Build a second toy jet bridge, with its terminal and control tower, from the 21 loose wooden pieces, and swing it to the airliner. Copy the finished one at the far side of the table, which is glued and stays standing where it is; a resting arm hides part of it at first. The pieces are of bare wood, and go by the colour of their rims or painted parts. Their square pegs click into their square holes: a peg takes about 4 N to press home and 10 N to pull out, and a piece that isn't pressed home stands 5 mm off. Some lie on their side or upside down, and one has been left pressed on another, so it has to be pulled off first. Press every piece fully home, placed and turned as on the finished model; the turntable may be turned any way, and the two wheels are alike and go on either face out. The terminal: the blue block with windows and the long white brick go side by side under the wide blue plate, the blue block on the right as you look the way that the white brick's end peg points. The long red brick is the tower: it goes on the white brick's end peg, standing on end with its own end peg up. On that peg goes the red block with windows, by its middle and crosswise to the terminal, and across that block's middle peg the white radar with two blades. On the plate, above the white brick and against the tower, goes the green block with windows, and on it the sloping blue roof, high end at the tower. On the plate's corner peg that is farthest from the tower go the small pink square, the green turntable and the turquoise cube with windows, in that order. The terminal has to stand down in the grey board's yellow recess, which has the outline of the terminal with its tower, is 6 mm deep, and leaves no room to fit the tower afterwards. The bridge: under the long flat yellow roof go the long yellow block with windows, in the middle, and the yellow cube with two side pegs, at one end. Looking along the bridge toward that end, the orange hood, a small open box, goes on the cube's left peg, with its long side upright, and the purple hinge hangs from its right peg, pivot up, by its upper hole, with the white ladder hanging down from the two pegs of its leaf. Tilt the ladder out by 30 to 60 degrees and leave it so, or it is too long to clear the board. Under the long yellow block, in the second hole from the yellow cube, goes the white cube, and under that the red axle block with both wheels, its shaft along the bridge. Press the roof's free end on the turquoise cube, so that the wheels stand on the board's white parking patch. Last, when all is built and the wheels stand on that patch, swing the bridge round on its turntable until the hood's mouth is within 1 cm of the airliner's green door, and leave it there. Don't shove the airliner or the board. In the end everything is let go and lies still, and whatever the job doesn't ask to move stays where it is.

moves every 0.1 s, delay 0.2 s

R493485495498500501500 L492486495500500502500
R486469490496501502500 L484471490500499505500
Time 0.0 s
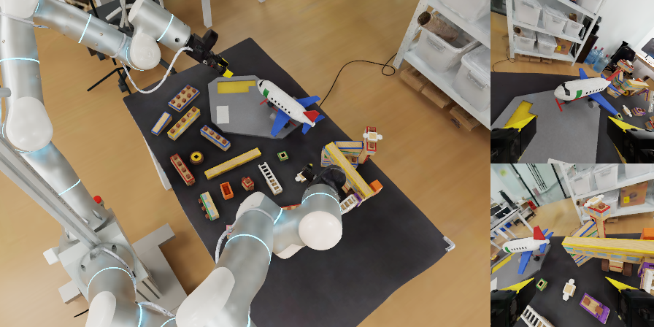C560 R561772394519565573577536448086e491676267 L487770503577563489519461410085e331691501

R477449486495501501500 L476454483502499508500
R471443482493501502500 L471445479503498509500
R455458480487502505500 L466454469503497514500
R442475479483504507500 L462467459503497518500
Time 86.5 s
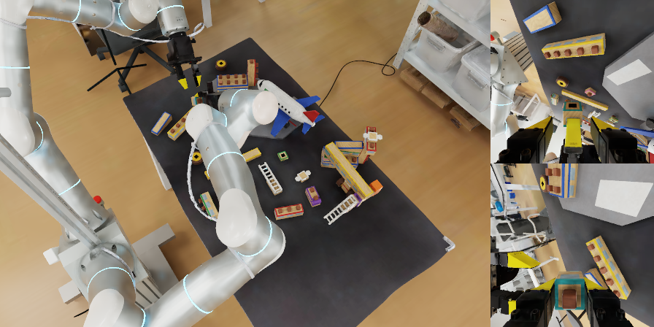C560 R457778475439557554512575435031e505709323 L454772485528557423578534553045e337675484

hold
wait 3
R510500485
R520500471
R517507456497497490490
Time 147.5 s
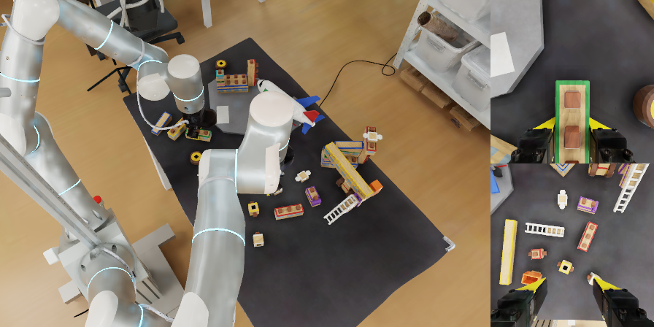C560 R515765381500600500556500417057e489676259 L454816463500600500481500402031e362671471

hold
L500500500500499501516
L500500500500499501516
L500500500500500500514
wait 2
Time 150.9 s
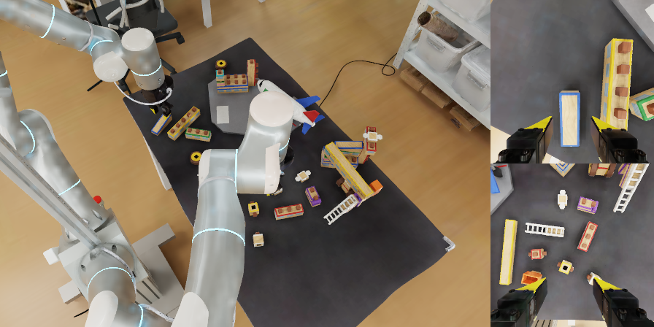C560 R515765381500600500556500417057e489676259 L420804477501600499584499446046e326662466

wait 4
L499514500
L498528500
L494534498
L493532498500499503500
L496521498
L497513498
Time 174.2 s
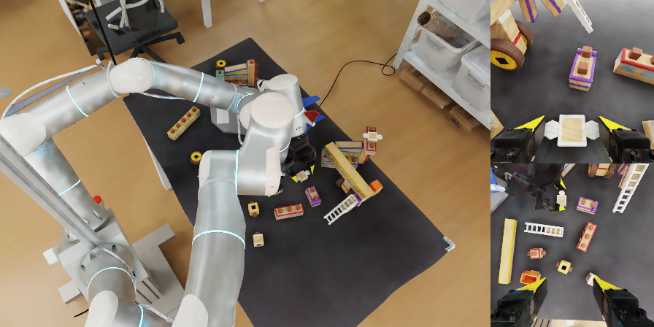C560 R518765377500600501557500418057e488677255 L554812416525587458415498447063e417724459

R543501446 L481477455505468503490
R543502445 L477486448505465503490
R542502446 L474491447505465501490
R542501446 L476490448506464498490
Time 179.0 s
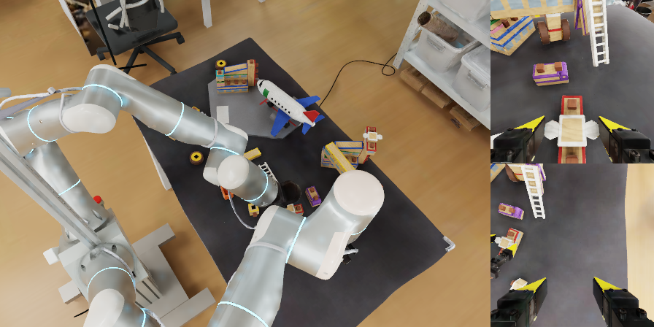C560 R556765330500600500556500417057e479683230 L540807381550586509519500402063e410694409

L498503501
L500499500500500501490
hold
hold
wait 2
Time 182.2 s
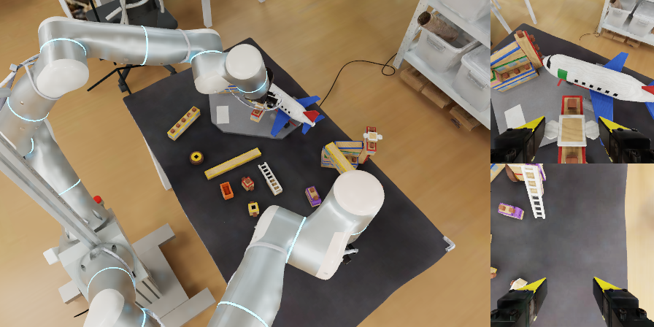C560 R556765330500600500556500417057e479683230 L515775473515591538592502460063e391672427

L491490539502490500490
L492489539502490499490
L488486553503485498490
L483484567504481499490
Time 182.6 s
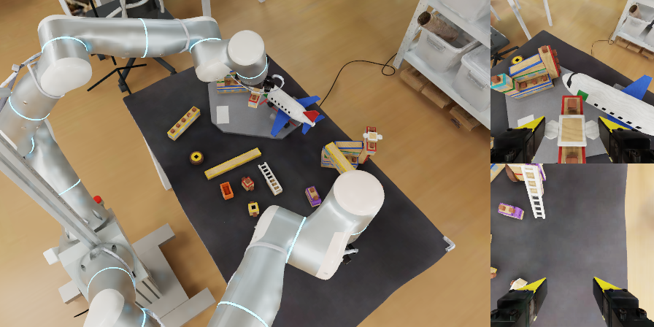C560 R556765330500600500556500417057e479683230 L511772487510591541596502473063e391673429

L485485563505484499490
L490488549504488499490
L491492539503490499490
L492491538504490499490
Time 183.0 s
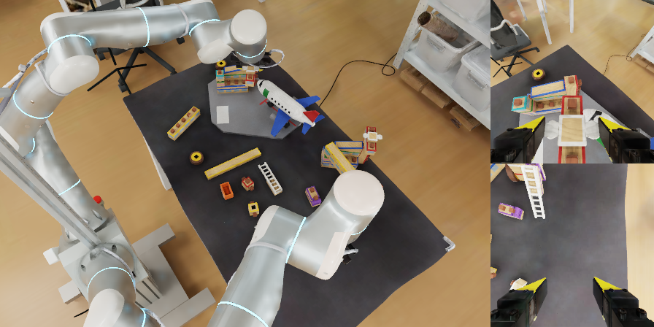C560 R556765330500600500556500417057e479683230 L506767506502589546600501493063e393674432

L493503529503493499490
L497515519502496499490
L498516508
L497509503
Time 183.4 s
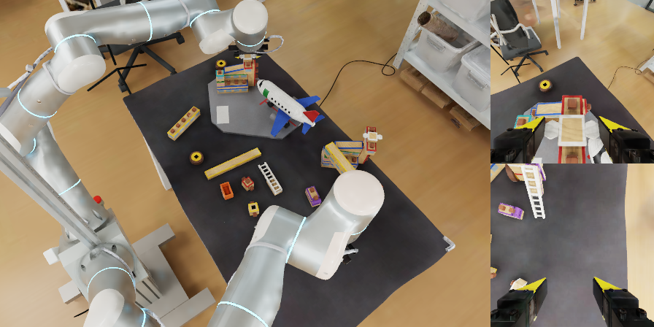C560 R556765330500600500556500417057e479683230 L503767519499587549600499505063e395677435

hold
hold
hold
hold
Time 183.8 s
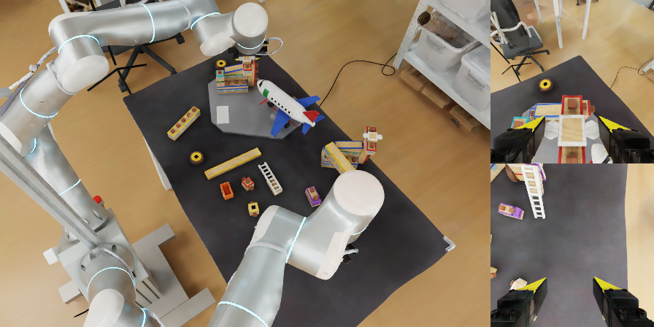C560 R556765330500600500556500417057e479683230 L503769520497587550600499506063e396678437

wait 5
L505501511
L509502521
L511504528
L510506530
L507507520
L502507509
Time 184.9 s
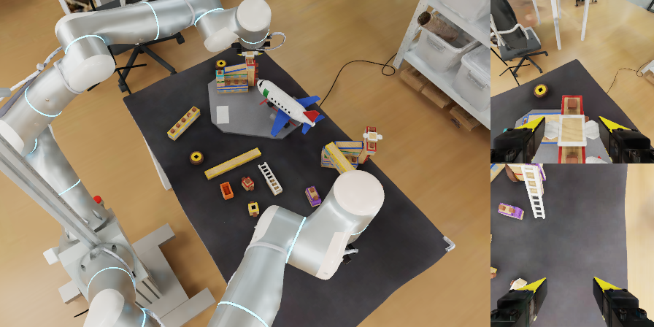C560 R556765330500600500556500417057e479683230 L507769528498587550600499506063e399681440

L500506502
L501504500
L500503500
L500503500
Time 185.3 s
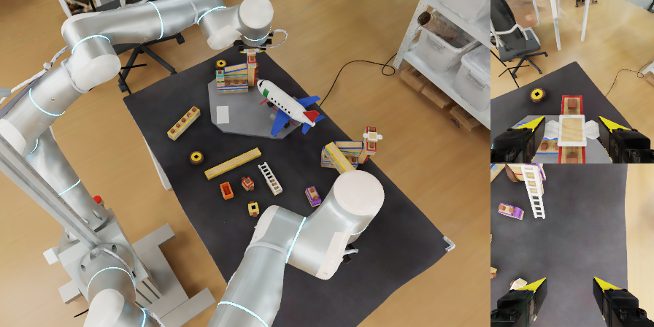C560 R556765330500600500556500417057e479683230 L507771530498587550600499506063e400684442

L500502500
L500502500
L500503500
L499503499
L500503499
L500502499
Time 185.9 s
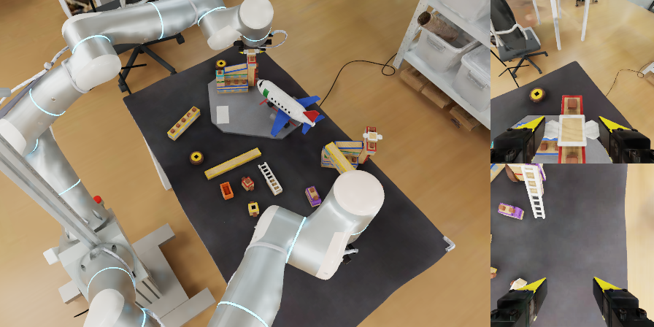C560 R556765330500600500556500417057e479683230 L507771530498587550600499506063e400684443

hold
L501501499
L501501500
hold
L499500501
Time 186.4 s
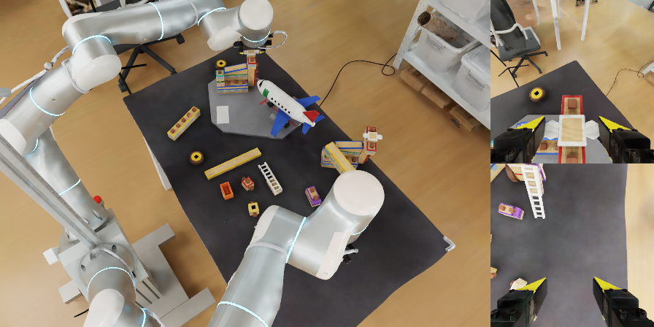C560 R556765330500600500556500417057e479683230 L507772530498587550600499506063e400684443

hold
hold
L498500500
L499501500
L500502500
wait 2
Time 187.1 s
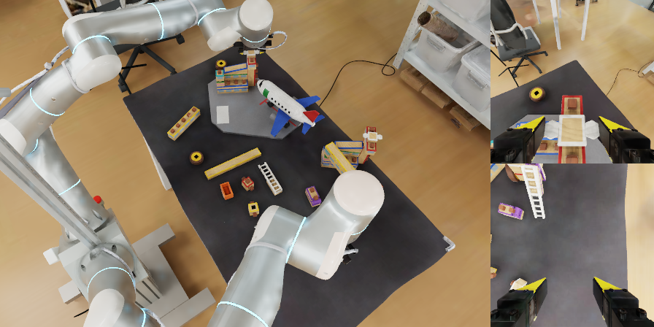C560 R556765330500600500556500417057e479683230 L507773530498587550600499506063e401684443

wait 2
L499504500
L499507500
L498511499500499503490
L498513499499497504490
L498511499500501502490
L498507500502505500490
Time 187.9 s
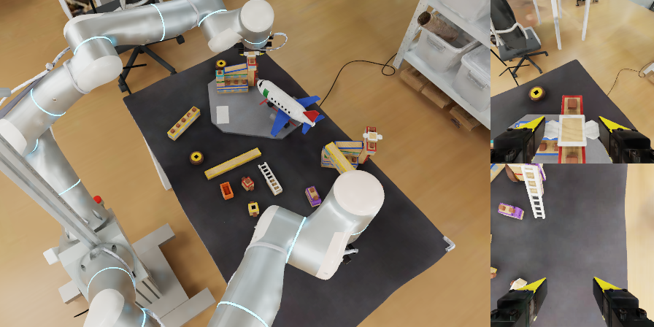C560 R556765330500600500556500417057e479683230 L507775529495587549600501508063e401685442

L495507498500500499490
L494507497497495498490
L496507498497498500490
L497507499497503503490
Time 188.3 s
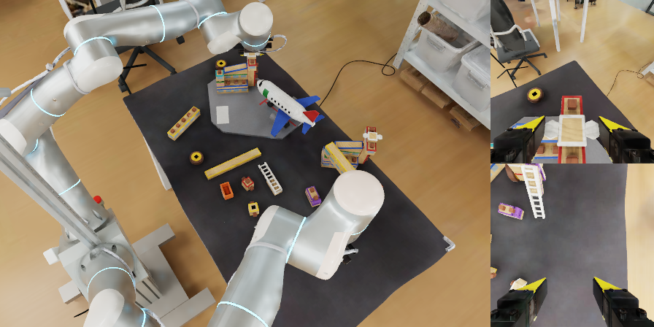C560 R556765330500600500556500417057e479683230 L507775530498586551600498507063e401685442

L499503499499502502490
L500498499
L499499499
hold
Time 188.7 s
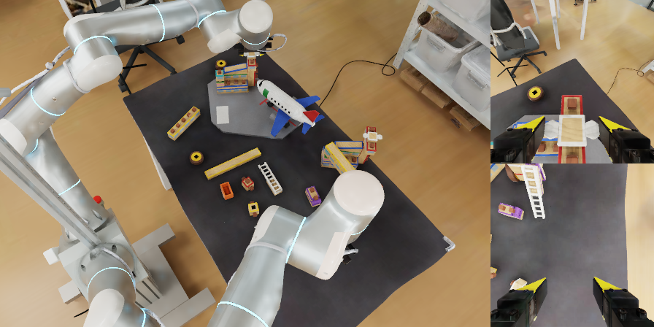C560 R556765330500600500556500417057e479683230 L507775530498587550600500505063e401685443

hold
hold
L500500500500499500516
L500500500500499500516
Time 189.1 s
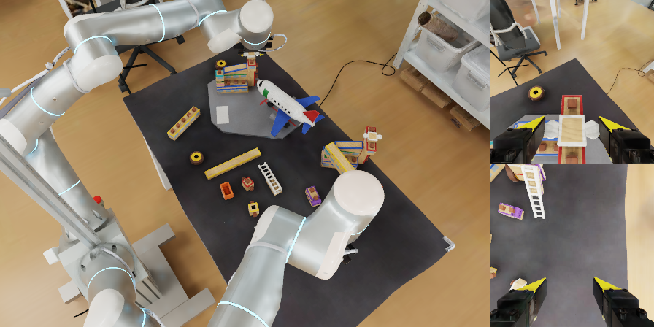C560 R556765330500600500556500417057e479683230 L507775530497587549600500505063e401685443

L500499500500500500513
hold
hold
hold
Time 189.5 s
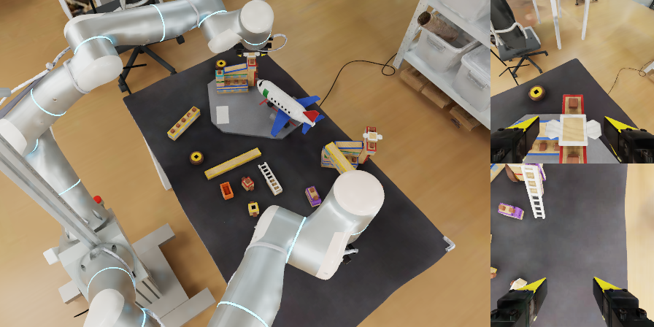C560 R556765330500600500556500417057e479683230 L507775530497587549600500506077e401684442

hold
L501488494
L501478488
L503469483
L505466482
L504477488
L503489495
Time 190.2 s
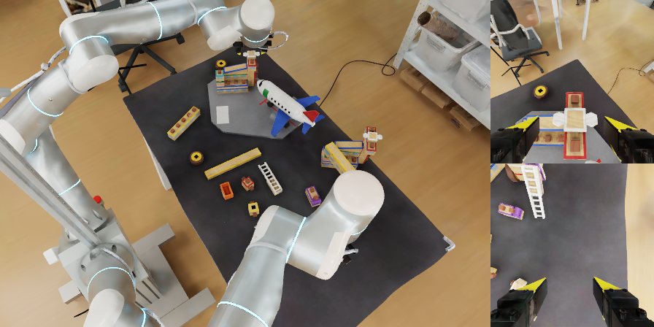C560 R556765330500600500556500417057e479683230 L507767525496587549600501506077e399682440

hold
hold
hold
R490507511500493500488
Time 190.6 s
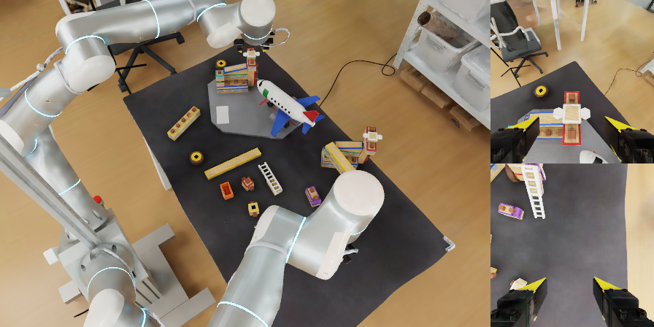C560 R556765330500600500556500417057e479683231 L508764524497587549600500506077e398681439

R480514522500485500488
R466524535499477501492
R459528542499473500500
R455530546499472500500
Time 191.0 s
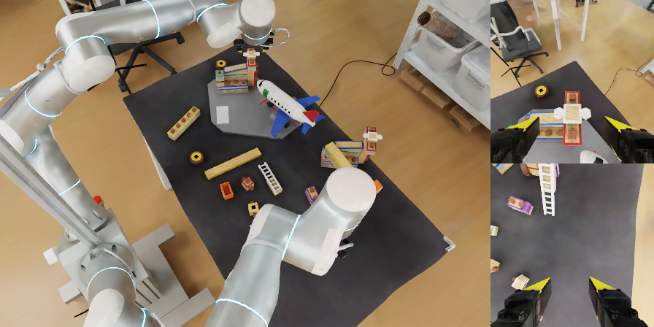C560 R551769335500600501567501426047e481682232 L507764523497587549600500506077e398681439

R453531545499472500500
R455530545499472500500
R454531544499472500500
R455531545499472500500
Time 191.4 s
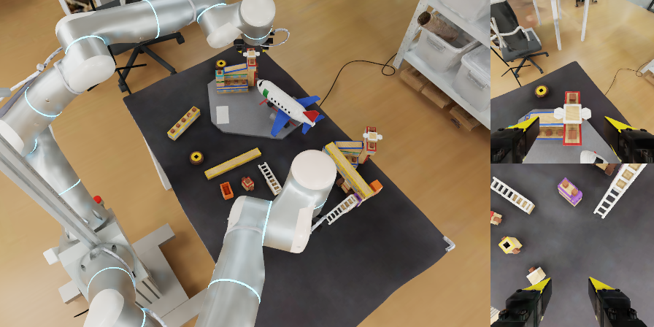C560 R536779352500600501590500456046e486682240 L507764524497587549600500506077e398681439

R454531544498471501500
R454531545498471501500
R455530546499472500500
R466528532499480500500
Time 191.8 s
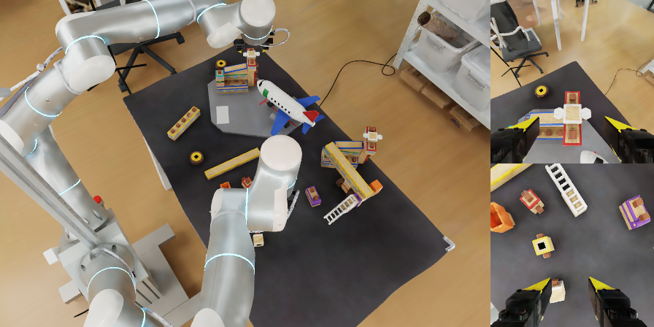C560 R520790370500600501600500495046e492682253 L507764524497587549600500506077e398681439

R477527518499488500500
R490516507500495500500
R496509500
R500502499
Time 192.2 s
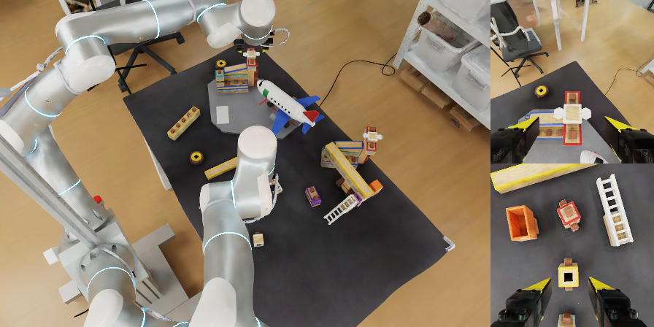C560 R508801381500600500598500520046e497683266 L507764524497587549600500506077e398681439

hold
hold
R500515501
R500529501
R498535496
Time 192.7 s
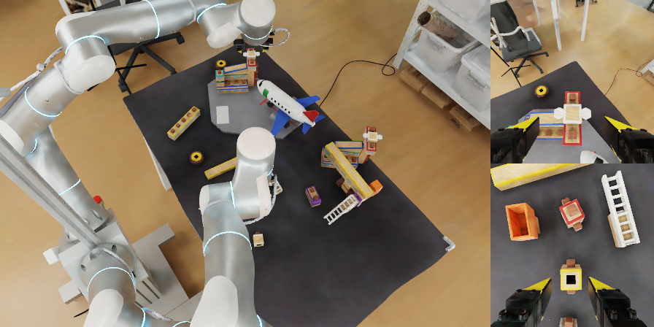C560 R509801382500600501598500520046e498684267 L507764524497587549600500506077e398681439

R498532495
R499519497
R499511497
R500504500499500500460
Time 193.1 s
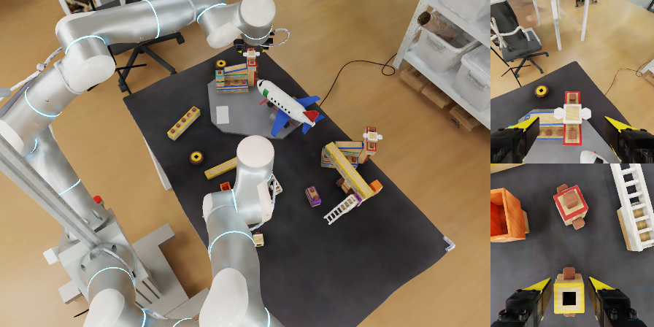C560 R509813382500600500598500520046e501686271 L507764524497587549600500506077e398681439

R500502500499500500460
R500500500500500500468
R500500500500500500469
R500500500500500500469
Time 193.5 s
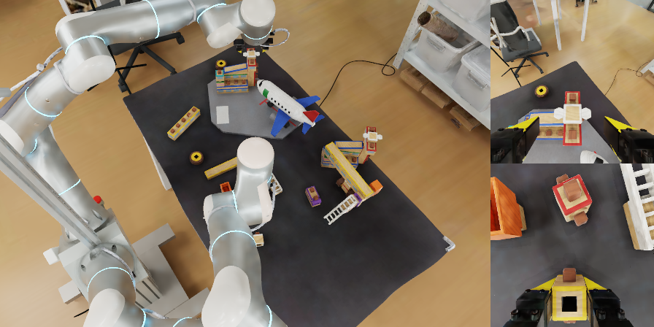C560 R508814382500600500598500520031e502687272 L507764524497587549600500506077e398680439

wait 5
R500482500 L492502496494507497466
R500464500 L484503491488514495466
R495455522505509506490 L469504487479518492479
R489457541510518511490 L465503483475522489500
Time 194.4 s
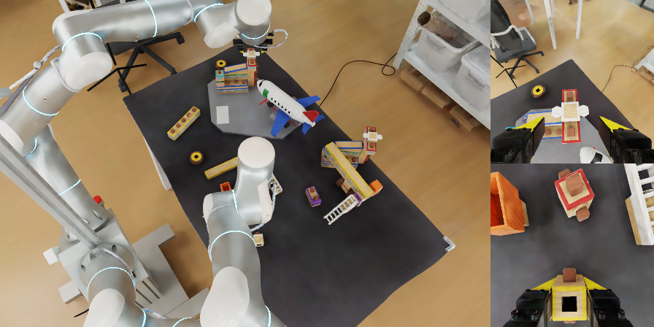C560 R508810379499600497598502520031e501686271 L506765522504590544600498494047e391677444

R486467553510524516490 L460503483473520486500
R482474559509527520490 L459505483472518485500
R481478562507528523490 L460505483473516483500
R482480561506527524490 L461504484475514482500
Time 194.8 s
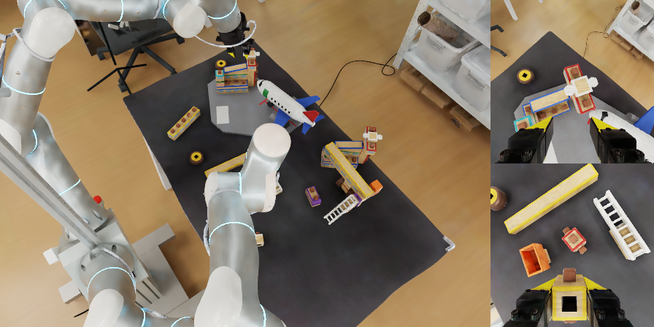C560 R501797397478597513596524487031e501686274 L494766515528596508591476465044e367669462

R482480561504526525490 L460505484477513480500
R482480559502525527490 L461504485479511478500
R481480560500523529490 L459506484481509476500
R482480560499522529490 L459506484482507475500
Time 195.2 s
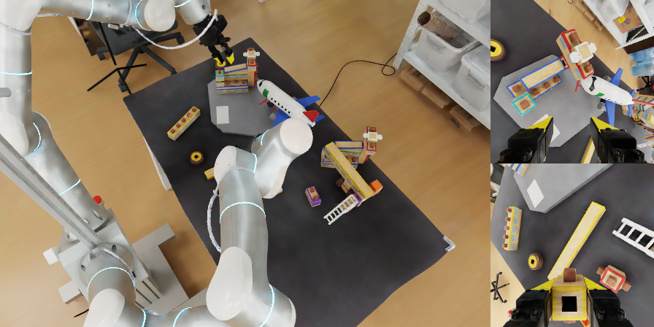C560 R493789419453583531569556454031e505691284 L482767508552581472569442457044e342672479

R482480561497521530490 L459507482484506473500
R481480560496519532490 L460507483487505471500
R481481559494517533490 L460508481489504470500
R482481559493515534490 L461507482491503469500
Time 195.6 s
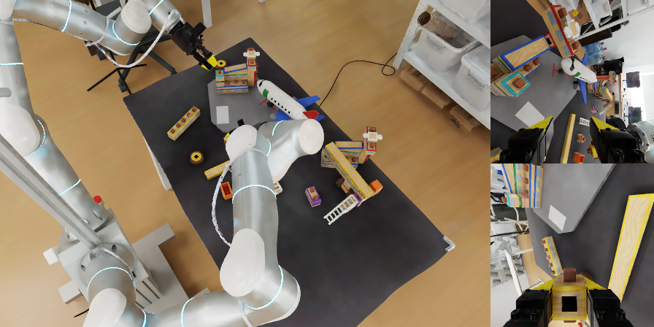C560 R485782442433559545522573436031e510701297 L469767502574547452532413464044e323677488

R482481559492512534490 L462508484493503469500
R482481560492511535490 L463509487495503468500
R482481560491508535490 L488512489496500484500
R480482558490506536490 L513516490496498499500
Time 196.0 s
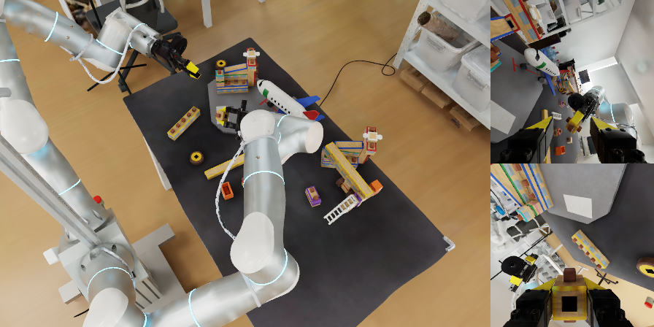C560 R477774464421529553473562426031e512716312 L456765493582502443481407469044e315681490

R486485549493504529490 L518502485
R489490537495502521490 L510498488
R497493521498501511490 L502500497
R500496508501501504490
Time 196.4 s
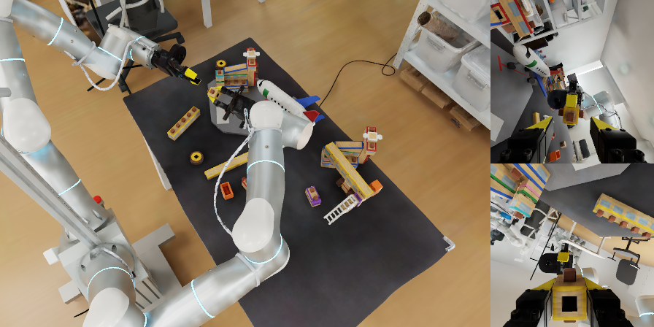C560 R470769482417503556449535422031e511729325 L459769490583499444480406472044e317683493

R502496502
R502497501
R500497501
R500497501
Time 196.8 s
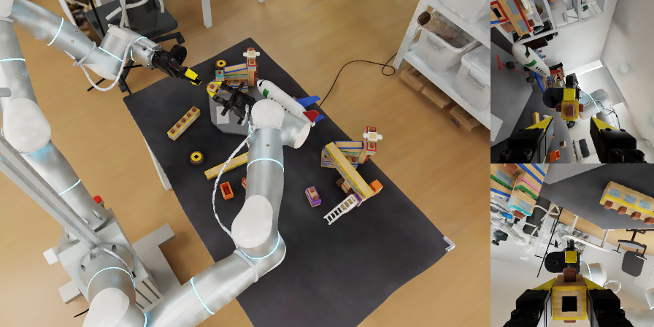C560 R470768483417500556447534422031e510733328 L459769490583499444481406472044e317683493

hold
hold
hold
hold
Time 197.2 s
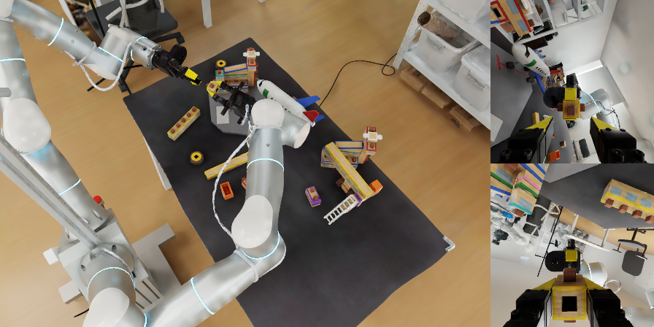C560 R470768484417500556447534422031e510733328 L459769490583499444480406472044e318683493

L515500493
L530500486
L532497479
L527496478500503499500
L516498487
L508499493
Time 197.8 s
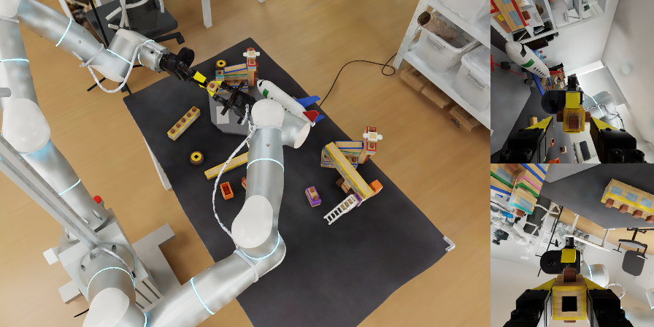C560 R470768484417500556447534422031e510733328 L469769485583500444481406472044e323684495

L503500499501500500460
L501500501501500500460
L501499501500500500470
L500499501500500500470
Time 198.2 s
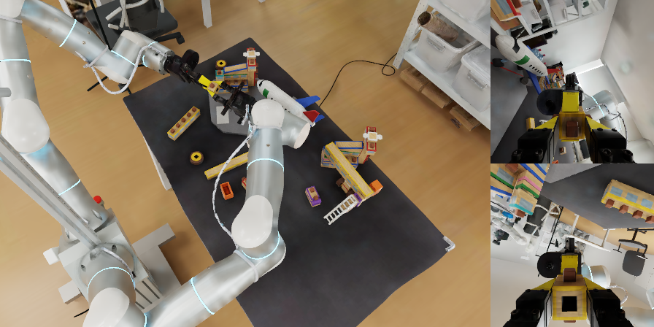C560 R470768484417500556447534423031e510733328 L471769483583500444480406472031e325685495

L500499501500500500470
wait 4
R499500499500499500516
R499500499500499500516
R500501500499500500514
hold
hold
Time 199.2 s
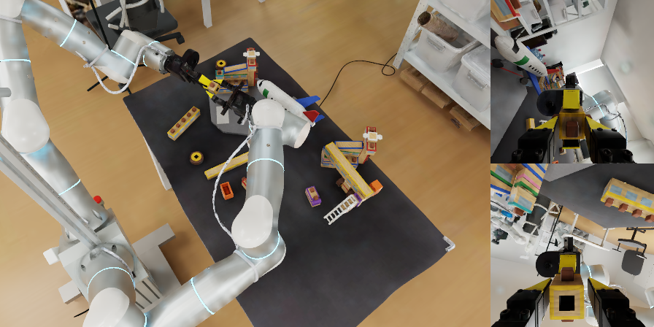C560 R470767484417499556447534422046e510733328 L471769484582500443480406472030e325685495

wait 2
R513500491
R525500483
R536500479
R539501478
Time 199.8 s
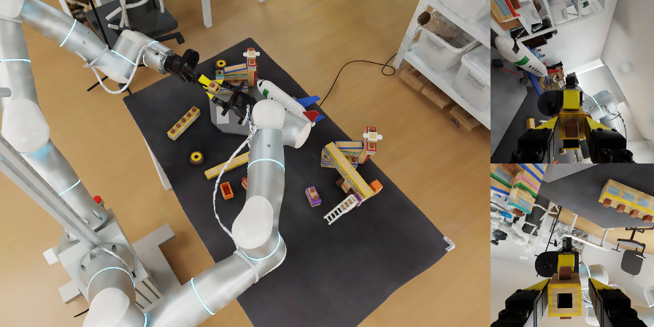C560 R472767482417500555448534422046e511733327 L471769484582500443480406472031e325685495

R525501486
R513501495
R502501499
hold
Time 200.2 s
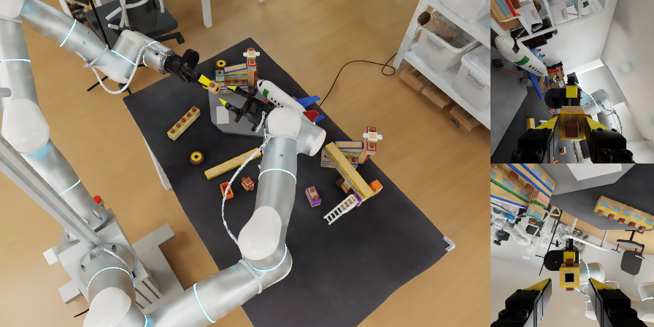C560 R482767475417500556447534422046e514733321 L471769484582500443480406472031e325685495

hold
R508501495 L484500510
R515501490 L469500521
R522501487 L471511518511499507490
R525499487 L480520506523498513490
